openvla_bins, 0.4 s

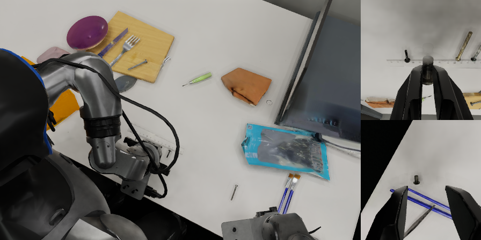R 167 231 673, -2 32 95, -13 -94 32, 39. L -58 72 740, 16 -4 99, -91 -39 13, 10. Camera 756, 0 -35 -94

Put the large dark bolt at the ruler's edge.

128 128 128 129 129 128 125 128 128 128 128 128 128 5
